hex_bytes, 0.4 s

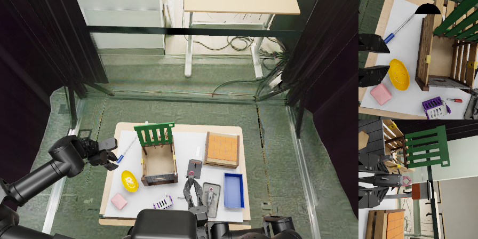R 54 1115 241, -17 21 96, 98 12 14, 28. L -319 1090 334, 25 97 6, 22 0 -98, 27. Camera 1292, 0 88 47, 100 0 0

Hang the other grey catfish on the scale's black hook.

7A387985C7FD8B77E8FFF800800800800800800C22
